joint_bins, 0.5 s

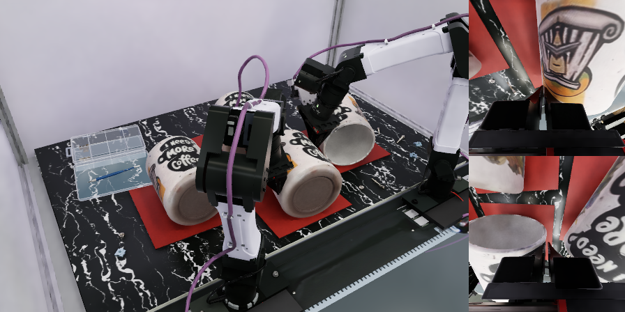R joints 40 93 67 -44 7 41, 251 -86 98, 33 11 -94, 2 -99 -11, 0. L joints -45 74 50 -44 3 -31, 162 103 100, 22 -32 -92, -29 -92 25, 0. Camera -424 576 752, 69 -41 -60, -52 -85 0

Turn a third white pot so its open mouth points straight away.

128 129 129 127 129 128 0 129 128 128 128 128 129 0
